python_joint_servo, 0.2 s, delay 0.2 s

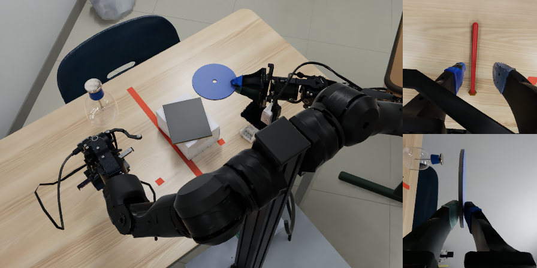R joints -20 56 -8 100 -41 -22 32, 286 -137 271, 68 73 0, 0 0 100, 4. L joints -38 -22 28 50 -36 11 73, 347 217 62, 9 1 -100, 10 -100 0, 32. Camera -210 326 1150, 42 -31 -86, -59 -81 0
right.servo_j([-0.349, 0.975, -0.142, 1.754, -0.719, -0.378, 0.554])
right.gripper.move(0.004)
left.servo_j([-0.659, -0.380, 0.492, 0.876, -0.630, 0.186, 1.280])
left.gripper.move(0.032)

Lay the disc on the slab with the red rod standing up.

right.gripper.move(0.000)
left.servo_j([-0.687, -0.324, 0.509, 0.625, -0.633, 0.085, 1.102])
